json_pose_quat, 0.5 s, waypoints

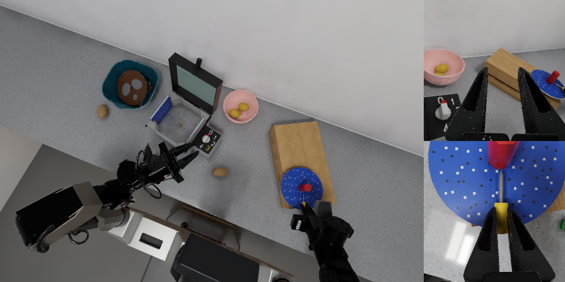R 286 -273 140, 61 19 -77, 30 -95 1, 13. L 300 139 289, 79 -61 5, -58 -73 35, 31. Camera 204 38 907, 22 9 -97, 38 -92 0
{"right": {"position": [0.286, -0.273, 0.140], "rotation": [0.047, -0.930, -0.146, -0.335], "gripper": 0.013}, "left": {"position": [0.300, 0.139, 0.289], "rotation": [0.351, 0.683, -0.103, 0.632], "gripper": 0.031}}

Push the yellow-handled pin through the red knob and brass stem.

{"right": {"position": [0.301, -0.269, 0.140], "rotation": [0.048, -0.929, -0.146, -0.336], "gripper": 0.006}, "left": {"position": [0.300, 0.139, 0.290], "rotation": [0.351, 0.683, -0.103, 0.633], "gripper": 0.032}}
